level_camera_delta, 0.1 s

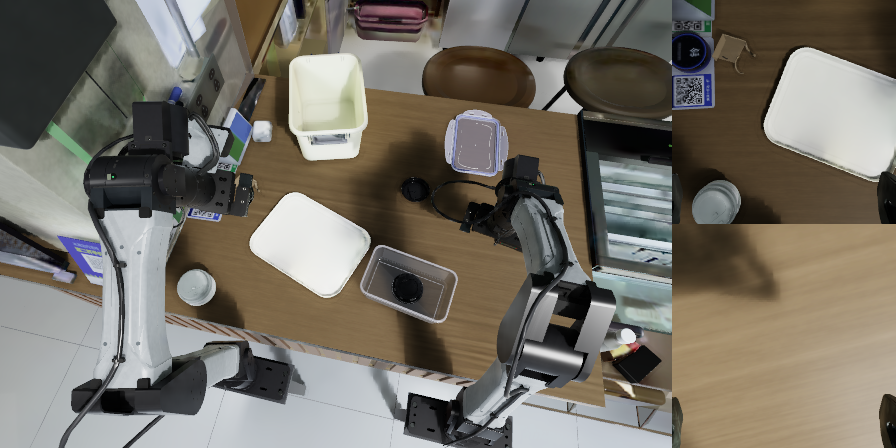R 326 785 350, 11 98 18, 91 -3 -42, 98. L -219 554 339, 9 87 48, 98 1 -20, 98. Camera 873, -3 90 44, 100 4 0

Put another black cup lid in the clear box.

R526496520503497501500 L500500500
